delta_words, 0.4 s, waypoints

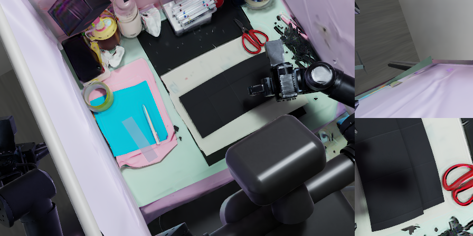R 293 1377 376, -3 99 15, 98 1 18, 106. L -394 1174 179, -7 82 57, 99 -1 12, 107. Camera 1462, 0 98 20, 100 0 0

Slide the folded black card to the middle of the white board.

R left 2 tipaway 0 open 1
